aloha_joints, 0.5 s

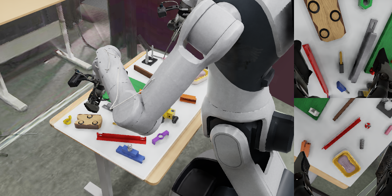R joints -72 -37 77 -127 -34 4 86, 369 -237 263, 35 24 -91, 57 -82 0, 109. L joints 57 -55 -49 -94 38 50 -63, 457 227 125, 35 -1 -94, 27 -96 11, 102. Camera -219 846 883, 43 -64 -64, -83 -56 0
[0.992, -0.961, -0.856, -1.649, 0.656, 0.880, -1.106, 0.84, -1.261, -0.649, 1.352, -2.218, -0.595, 0.072, 1.506, 0.91]

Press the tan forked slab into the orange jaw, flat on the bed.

[1.029, -1.084, -0.993, -1.435, 0.688, 0.817, -1.059, 0.84, -1.261, -0.649, 1.352, -2.218, -0.595, 0.072, 1.506, 0.90]
